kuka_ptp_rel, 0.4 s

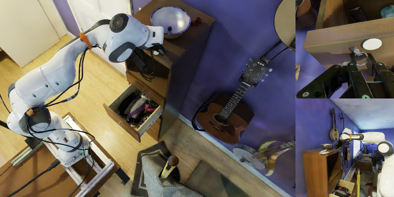R joints 1 -11 -16 -99 0 126 -5, 614 -173 616, 62 -11 -78, 17 99 -1, 22. Camera 108 -554 1327, 33 31 -89, 69 -72 0

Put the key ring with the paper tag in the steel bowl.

PTP_REL {A1 0.01, A2 0.03, A3 -0.13, A4 0.06, A5 0.36, A6 -0.13, A7 -0.46}
GRIP(0.5)
